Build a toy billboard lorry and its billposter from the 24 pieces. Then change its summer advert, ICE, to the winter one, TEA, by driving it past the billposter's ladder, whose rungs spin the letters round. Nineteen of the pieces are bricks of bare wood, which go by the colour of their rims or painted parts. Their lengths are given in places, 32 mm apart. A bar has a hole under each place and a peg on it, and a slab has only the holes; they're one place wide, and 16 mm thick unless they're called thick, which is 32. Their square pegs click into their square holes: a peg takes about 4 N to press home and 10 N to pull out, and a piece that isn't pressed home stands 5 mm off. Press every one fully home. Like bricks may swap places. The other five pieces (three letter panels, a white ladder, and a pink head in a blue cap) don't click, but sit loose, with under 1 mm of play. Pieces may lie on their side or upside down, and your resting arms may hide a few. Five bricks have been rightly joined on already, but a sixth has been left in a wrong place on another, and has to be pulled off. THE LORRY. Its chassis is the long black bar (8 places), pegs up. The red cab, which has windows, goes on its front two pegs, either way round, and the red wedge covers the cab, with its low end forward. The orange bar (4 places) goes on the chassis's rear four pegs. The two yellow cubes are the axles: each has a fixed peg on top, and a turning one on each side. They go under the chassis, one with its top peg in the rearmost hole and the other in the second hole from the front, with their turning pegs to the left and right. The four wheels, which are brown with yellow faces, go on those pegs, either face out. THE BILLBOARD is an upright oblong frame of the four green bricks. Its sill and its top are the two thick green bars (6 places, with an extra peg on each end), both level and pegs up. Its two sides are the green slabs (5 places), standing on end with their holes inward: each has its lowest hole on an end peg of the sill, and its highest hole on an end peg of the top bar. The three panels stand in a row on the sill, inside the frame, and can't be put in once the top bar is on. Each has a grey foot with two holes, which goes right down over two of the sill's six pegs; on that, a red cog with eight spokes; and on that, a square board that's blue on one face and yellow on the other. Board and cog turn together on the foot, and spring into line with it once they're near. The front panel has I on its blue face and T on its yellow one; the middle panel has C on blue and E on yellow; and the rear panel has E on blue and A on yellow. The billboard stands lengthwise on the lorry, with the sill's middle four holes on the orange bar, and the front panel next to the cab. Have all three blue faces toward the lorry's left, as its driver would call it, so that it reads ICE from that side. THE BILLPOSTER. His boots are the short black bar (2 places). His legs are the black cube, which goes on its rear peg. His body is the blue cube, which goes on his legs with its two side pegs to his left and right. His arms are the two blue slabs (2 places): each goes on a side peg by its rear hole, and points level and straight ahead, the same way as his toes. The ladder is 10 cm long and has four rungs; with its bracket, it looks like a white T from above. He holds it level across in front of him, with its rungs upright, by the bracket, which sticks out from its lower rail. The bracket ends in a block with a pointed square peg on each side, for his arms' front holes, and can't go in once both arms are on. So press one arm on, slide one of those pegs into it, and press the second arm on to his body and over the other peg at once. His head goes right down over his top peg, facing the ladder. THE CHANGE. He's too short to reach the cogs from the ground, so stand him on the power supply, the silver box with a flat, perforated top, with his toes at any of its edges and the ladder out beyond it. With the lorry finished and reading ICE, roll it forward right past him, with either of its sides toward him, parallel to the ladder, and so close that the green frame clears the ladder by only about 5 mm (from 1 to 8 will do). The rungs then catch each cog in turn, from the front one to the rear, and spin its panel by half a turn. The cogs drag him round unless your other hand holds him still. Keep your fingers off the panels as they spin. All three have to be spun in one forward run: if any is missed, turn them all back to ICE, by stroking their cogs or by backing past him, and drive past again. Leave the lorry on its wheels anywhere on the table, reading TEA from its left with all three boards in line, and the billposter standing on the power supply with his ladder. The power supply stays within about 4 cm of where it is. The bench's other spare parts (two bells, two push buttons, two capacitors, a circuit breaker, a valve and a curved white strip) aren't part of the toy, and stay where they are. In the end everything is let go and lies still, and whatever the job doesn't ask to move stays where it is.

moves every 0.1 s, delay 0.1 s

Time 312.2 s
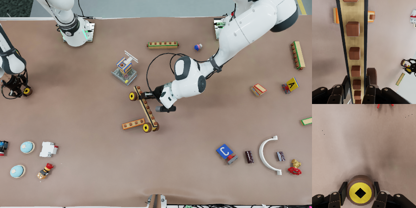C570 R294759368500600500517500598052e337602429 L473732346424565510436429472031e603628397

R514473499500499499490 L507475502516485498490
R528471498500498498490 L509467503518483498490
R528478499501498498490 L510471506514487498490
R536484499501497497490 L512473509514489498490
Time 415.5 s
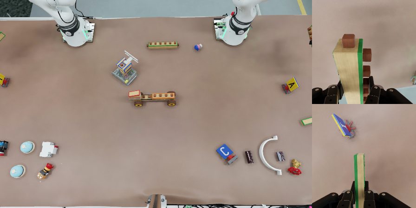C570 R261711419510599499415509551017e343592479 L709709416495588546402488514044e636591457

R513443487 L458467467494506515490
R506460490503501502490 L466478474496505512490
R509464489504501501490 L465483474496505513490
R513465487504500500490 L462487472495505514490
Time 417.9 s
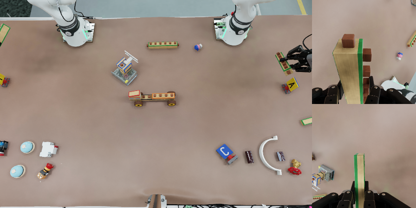C570 R311676391543590500415540535017e345594490 L648700376450583525438446557044e632591454

R540502466503500493490 L454498472493504512490
R534502470503500495490 L461499476494504510490
R536503471503500495490 L459500476493504510490
R538503471503501494490 L457501476493503510490
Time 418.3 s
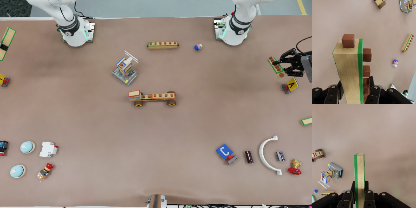C570 R321676385549587501417547531017e345594487 L637699371444580523446444563044e631591453

R543503469502501493490 L452501474492503511490
R536504473502501495490 L459501478493502509490
R537505472502501495490 L458501479493502509490
R539506471502501495490 L456501479493502509490
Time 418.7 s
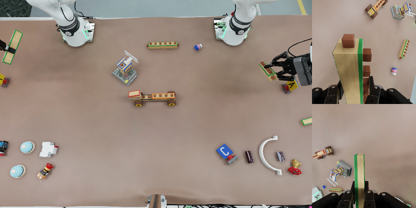C570 R332675380556583502420553528017e344593485 L626699365439576521453444568044e630591451

R544506468502501494490 L451501478492503510490
R536507471502502496490 L458501481493502508490
R538508471502502497490 L457501481494502508490
R540508471501502496490 L455501481493502508490
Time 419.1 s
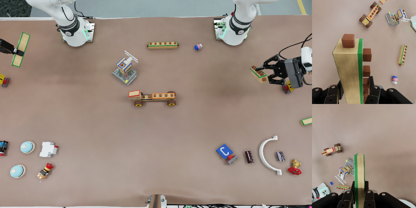C570 R344674376562579503423559526017e344593482 L614699361434573518459445573044e629591450

R545507470501502495490 L450500480493502509490
R538507473501502497490 L458501483494501508490
R539508473502502497490 L457501483494501508490
R542508473501502496490 L455501483494501508490
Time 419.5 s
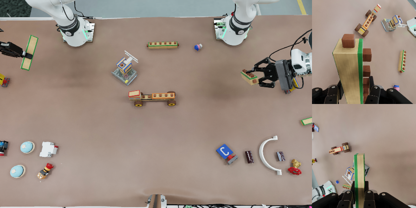C570 R355674372566575503427564523017e344592480 L602698358430570516465447578044e627591449

R547508472501503496490 L450501481493501509490
R539509475502503497490 L457501484494501507490
R540509476502502497490 L456501484494501507490
R543508476502502497490 L455500483494501508490
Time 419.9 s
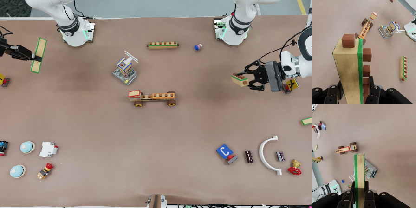C570 R368674368571571504430569520017e344592478 L589699354427566514471450582044e626591448

R547508474501502496490 L450500482493501509490
R541510477501503497490 L458501484494500507490
R542511478502503497490 L456502484494500507490
R544510478502502497490 L454501483494500508490
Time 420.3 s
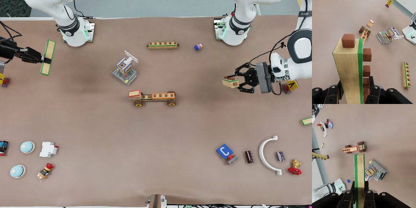C570 R379673365574567504434573519017e345591475 L577699351423563512475454585044e624592445

R548509477501502497490 L450500482493501509490
R541510478501502498490 L458501484495501507490
R543511479501502498490 L457501483495501507490
R545511479501502497490 L454499480494500507490
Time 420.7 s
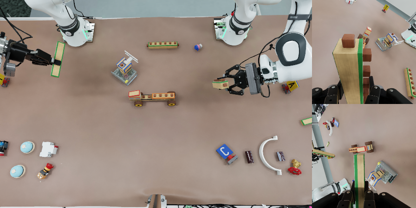C570 R391673362577563504437576517017e346591473 L566699349420559510480457588044e622592443

R549511478501502496490 L449498477493500508490
R541512480501502497490 L456499479494500507490
R542513480500501498490 L455499479494501507490
R545513479500501497490 L453499478494501508490
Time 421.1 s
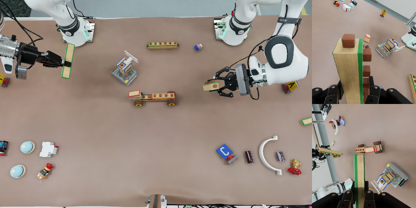C570 R402672360580560504441579517017e347591470 L555699347418556508483462591044e619593441

R550512478499501497490 L449498476493500509490
R543512479 L456499479494500507490
R544513478500501498490 L454500479494500507490
R546511477500501497490 L452499478494500508490
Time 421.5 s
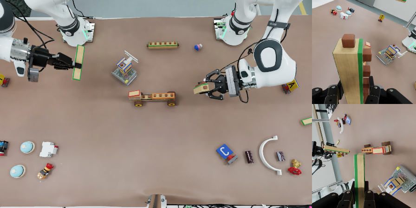C570 R415673358583556504444582514017e350590466 L542699343415552506487467594044e616595436

R550510475500501496490 L448498477493500509490
R543511476 L455499479495500507490
R545512475500501498490 L454500479495500507490
R548512474500501498490 L452499478494499508490
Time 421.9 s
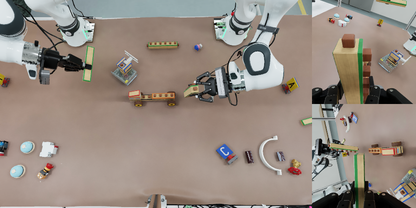C570 R425672356586551504448585513017e352590462 L531699340412548505490472595044e614597432

R553512474499501497490 L447499476493499509490
R546513476 L454500480494499507490
R548514476500501498490 L453501479494499507490
R550513476500501498490 L451502478494499508490
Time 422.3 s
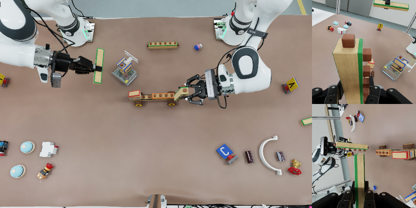C570 R438672353588547504453587511017e357591457 L518699337410543503493479597044e610600427

R554513475499501497490 L447502476493499509490
R546514477 L455503479495499508490
R548515477500501498490 L456510478495499508490
R551515476500501497490 L456516477494499508490
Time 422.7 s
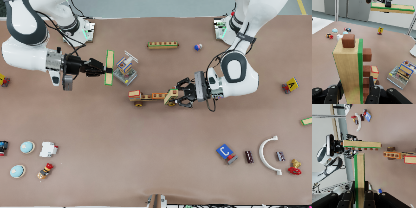C570 R449671350590543505457590509017e361591452 L507700334408539502495485599044e606604421

R556515476500501496490 L454522476494498508490
R548517478 L460519479495498507490
R550519478500501498490 L462525479496498507490
R552519477499501498490 L465529478496498507490
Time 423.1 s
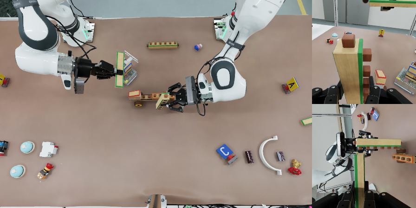C570 R460671348592539505461592507017e366593448 L498706331406535500497490599044e602609415

R557519476499501497490 L465533477495498508490
R549519478 L470529479496498507490
R551524478500501498490 L474520481497497507490
R552528476500501497490 L478511482498497506490
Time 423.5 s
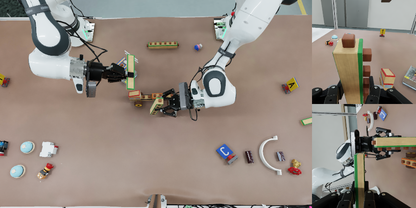C570 R472671345594534505466594504017e372595441 L491716328405531500498495600044e598617408

R556531475499501496490 L480503483498497506490
R548531478500501497490 L483499486498497505490
R548535477500501497490 L486497488499497505490
R546535478500502497490 L488497490500497504490
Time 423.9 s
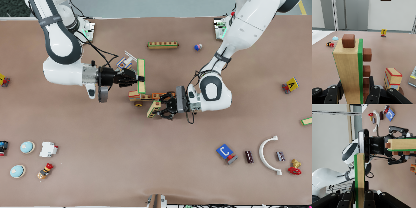C570 R482674341595529505470596502017e378598436 L489718326404530499498498600044e597621405

R545535479500502497490 L490498492501497504490
R542534481501501498490 L491498492501497504490
R538533483501501499490 L491498493501497504490
R529533486 L492499494501497503490
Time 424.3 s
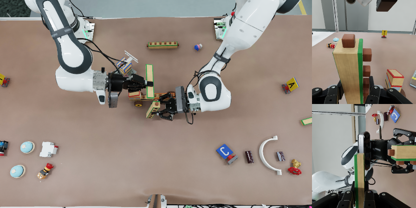C570 R492678337597525505475597500017e383603430 L487717325404528498497498600044e596621405

R522532488 L495500495
R517532491 L498500496
R514531493 L501499497
R513530494502502500490 L502498498
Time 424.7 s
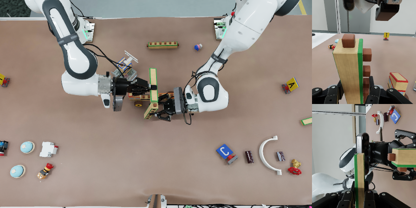C570 R494682336597525505475597499017e386606427 L485717324404527497496497600044e596623404

R513530494 L502498500
R513530495503502500490 L501499502
R512528495503501500490 L500499503
R512525496503501500490 L500500503
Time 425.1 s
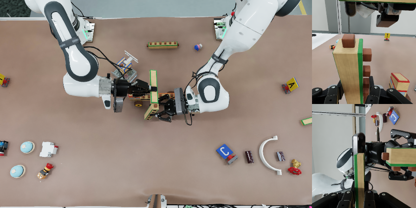C570 R494684335597525504475597499017e387607426 L486717323404526496495497600044e596623404

R512522496 L500500502
R512520496 L501500502
R512520496 L501500502
R512520496 L501500502
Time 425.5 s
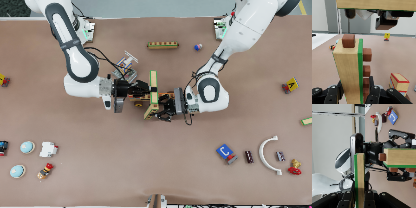C570 R494686335597525504475597499017e387607425 L486717323404526496495497600044e596623404

R511519496 L501500502
R508516496 L501500502
R505510497 L501500502
R502503498 L501500502
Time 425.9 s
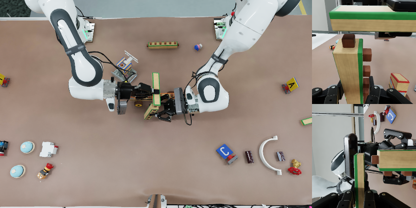C570 R497691334597524505476597502017e389610423 L486717323404526496495497600044e596623404

R499497500 L501500502
R498495501
R498496502
R497497502
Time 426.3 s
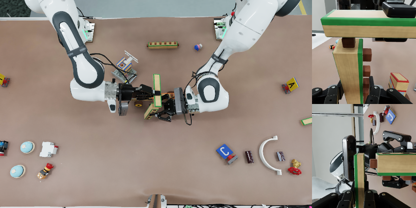C570 R498691334597524505476597502017e390611422 L486717323404526496495497600044e596623404

R497498502
R497498502
R497499502
R497500503
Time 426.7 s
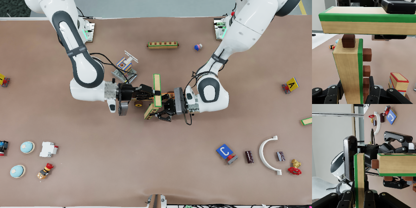C570 R498690333597524504476597501017e390611422 L486717323404526496495497600044e596623404

R497501503
R497502504
R498501503
R499501502
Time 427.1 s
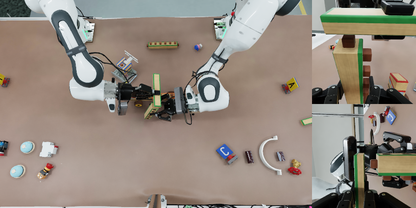C570 R497690334597524504476597502017e389610423 L486717324404526496496497600044e596622404

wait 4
R499502500
R496504501501500500490
R496505501
R496504500
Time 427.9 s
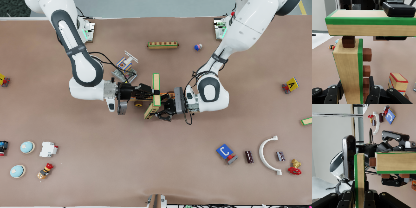C570 R497691334597525504475597502017e389610423 L486717324404526496495497600044e596622404

R497502499
R498500499
R499499499
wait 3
R500500499
R500501498500499498490
hold
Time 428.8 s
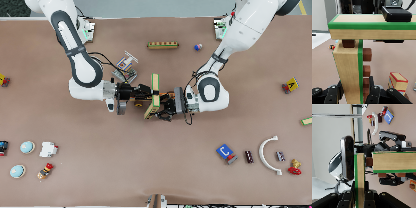C570 R496692334597525504475597503017e389610423 L486717324404526496495497600043e596622404

hold
R502502499
R502502500
R502503499
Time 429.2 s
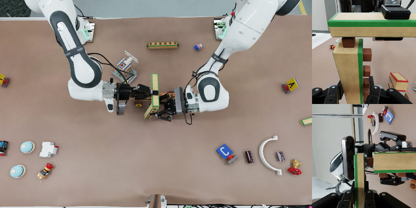C570 R495691334597524504476597503017e389610423 L486717324404526496495497600043e596622404

R502503499
R502503498
R502501497
R502500497
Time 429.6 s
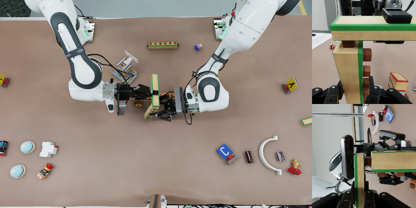C570 R496692335597523505477597503017e389610422 L486717324404526496495497600043e596622404

R502499497
R502499498
R502499498
R502499498
hold
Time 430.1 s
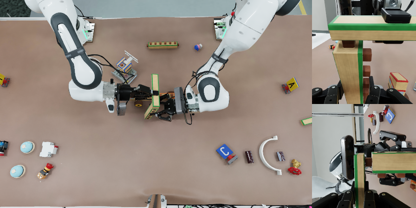C570 R496692334597523505477597503017e389611422 L486717324404526496495497600043e596622404

hold
hold
R499502500
R499503500
R499503500
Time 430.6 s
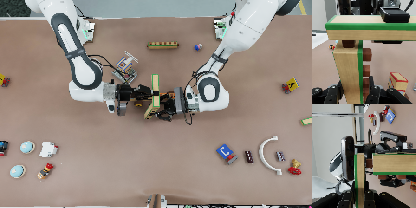C570 R496692334597523505477597502017e389611422 L486717324404526496495497600043e596622404

R499502501
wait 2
R499501501
R499502501
R499502501
R499502501
R499502501
R499502500
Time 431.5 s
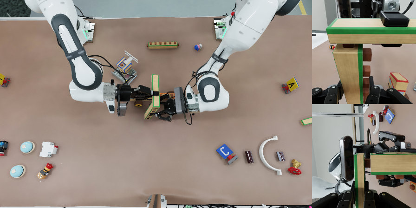C570 R496693334597523505477597503017e389611421 L486717323404526496495497600043e596622404

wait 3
R499501500
R499502500
R498505500501501502490 L500498499
R498509499502501504490 L500496499500500501490
R497511500504502503490 L500493498
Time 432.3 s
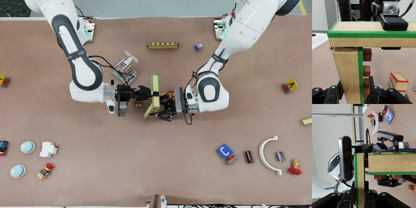C570 R496694334597523505477597503017e390611421 L486717323404526496495497600043e596622404

R497513501505502503490 L500491498
R495518502503501502490 L499489497499500502490
R494522502501501502490 L499487497
R492525502498500503490 L499484496499500503490
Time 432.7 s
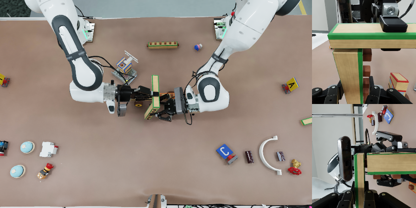C570 R496694334597523505477597504017e390612421 L486717323404526496495497600043e596622404

R490527501496499504490 L499482496499500503490
R491527501498500506490 L498479496499500504490
R490528501501500508490 L498477495499500504490
R491527502504501508490 L498477495499500504490
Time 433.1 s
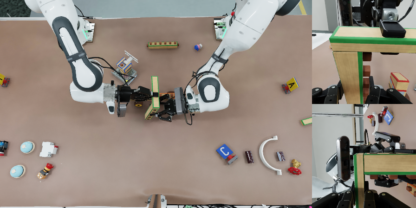C570 R496695334597523504477597501017e390612421 L486717323404527496495497600044e596622404

R492526503508502507490 L498477495499500504490
R492526503508502506490 L498477495499500504490
R493526504507502505490 L498477496499500504490
R492527504502501505490 L498477496499500504490
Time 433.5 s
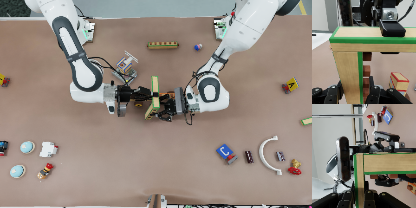C570 R496695333597523504477597504017e390612421 L486717323404527496495497600044e596622404

R491529504499500505490 L498478496499500504490
R490531504497499506490 L498480498500500504490
R490535505497498507490 L498483499500501504490
R493528505500499507490 L498494503501501502490
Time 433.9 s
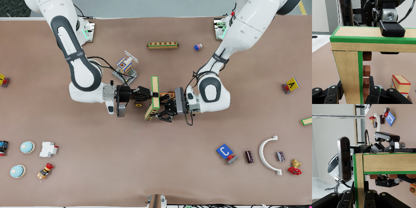C570 R496692332598521503479598501017e389611421 L486714321403525495495499600044e597622404

R496521506502499507490 L498506506501501500490
R496524506503499507490 L498509507
R499517506504500505490 L498517509502501498490
R501512506505500504490 L498523510502501497490
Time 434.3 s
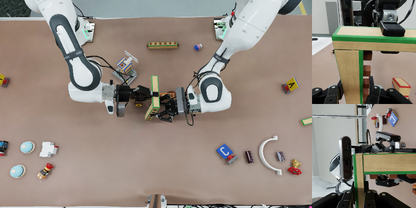C570 R496691332598521503479598500017e389611421 L487712321403524496495499600044e598621404

R502507506506500503490 L498527511502501496490
R503507506506500503490 L498529511502501495490
R503505506503499501490 L499532512502501495490
R503502507501499500490 L499535512502501494490
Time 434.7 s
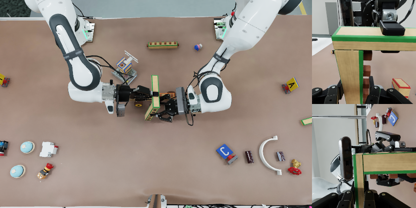C570 R496690332598520503480598503017e389611421 L486712321403523496495498600044e598621404

R503503507500498500490 L499535512502501494490
R503503506498498501490 L499535512502501494490
R502507507499498502490 L499533511502501495490
R501509507499498503490 L499530511502501495490
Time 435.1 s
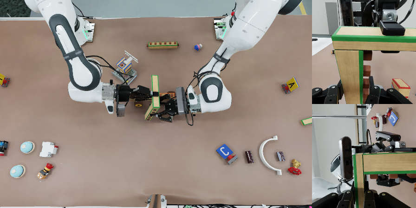C570 R496690332598520503480598502017e389611421 L486712321403523496495498600044e598621404

R500512507500499503490 L499528510502501495490
R499515507500499504490 L498525509501501496490
R499516507500499504490 L498524509501501496490
R499516506500499504490 L498523509501501496490
R499516506500499504490 L498523508501501496490
R499516506500499504490 L498523508501501496490
R499516506500499504490 L498523508501501496490
R499516506500499504490 L499523508501501496490
R499515506500499504490 L498523508501501496490
R499513505500499503490 L499521507501501496490
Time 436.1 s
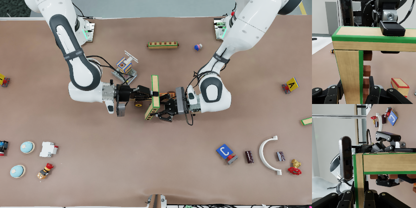C570 R496691333598521503479598502017e389611421 L486713322403523496495497600044e598622404

R500509503500499503490 L499517504500500496490
R500504501 L500511502499500497490
L501507500
R501496498 L501503499
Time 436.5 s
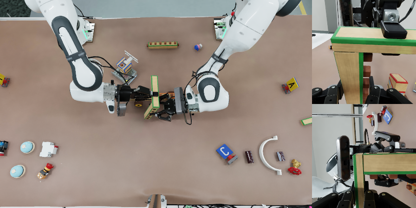C570 R495695334597523504477597502017e389611421 L486717324403526497495496600044e597623403

R501495498 L502502499
R501494497 L502502499
R501494497 L502502499
R501494497 L502501499
R501494497 L502502499
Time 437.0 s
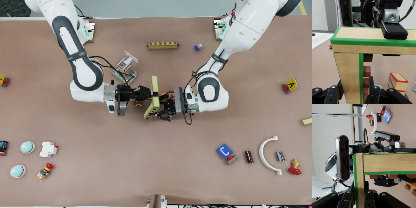C570 R495696334597524504476597502017e389611421 L486717324404526496496497600044e597623404

R501494498 L502502500
R501495498 L502503500
R501495499 L501503501
R500496499 L501503501
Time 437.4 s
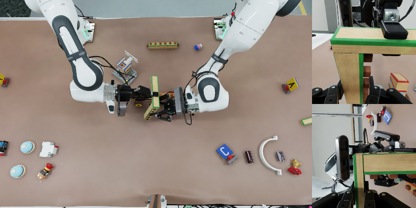C570 R495695334597524504476597502017e389611421 L486717323404526496496498600044e597623404

R500496499 L501503501
R500496499 L501503501
R500496499500500499516 L501503501
R500496499500500499516 L501503501
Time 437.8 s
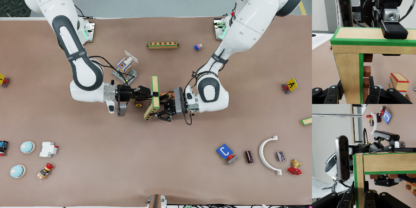C570 R496695334597524504476597502017e389611421 L486717323404526496496498600044e597623404

R500496499500500499516 L501503501
R500497500500500499509 L501503501
R486499502
R474496502
